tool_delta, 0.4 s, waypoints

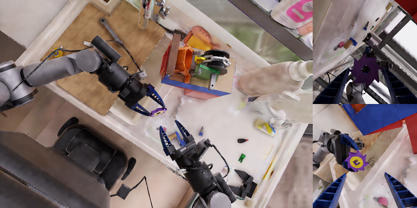R 150 647 -31, -44 25 86, 79 56 24, 83. L 95 638 30, 78 23 -58, 53 -73 43, 69. Camera 743, 15 98 8, 99 -15 0

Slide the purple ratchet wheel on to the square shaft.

R511471525490505511501 L500500500500500500459
